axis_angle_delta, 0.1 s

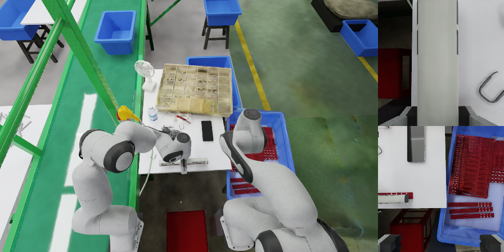R 326 -305 297, -2 0 -100, -1 -100 0, 78. L 338 -20 53, -9 2 -100, 100 1 -9, 31. Camera -92 -24 1217, 51 -3 -86, -5 -100 1

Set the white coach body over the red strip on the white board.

right gripper: 7.8
left position: 1.0 -1.1 -1.1; rotation: -0.27 0.96 0.00 3.5; gripper: 2.2
